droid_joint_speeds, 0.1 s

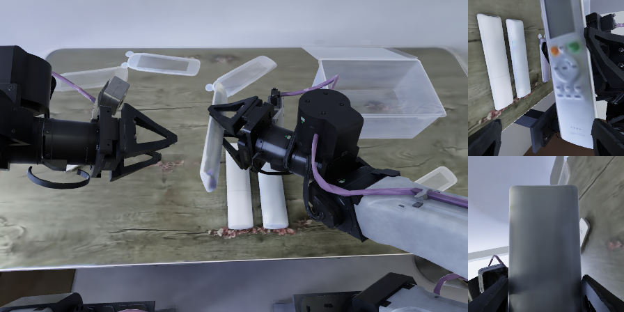R joints 26 76 24 35 -27 86, 297 2 180, 57 78 -26, -20 -17 -96, 52. L joints 2 73 48 -49 61 -10, 241 93 197, 18 -86 -47, -6 -49 87, 67. Camera 34 0 557, 47 -5 -88, -4 -100 3

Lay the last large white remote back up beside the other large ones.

[0.21, 0.08, 0.26, -0.65, 0.36, -0.53, 0.59, 0.22, 0.12, -0.01, 0.19, -0.38, 0.60, 0.26]
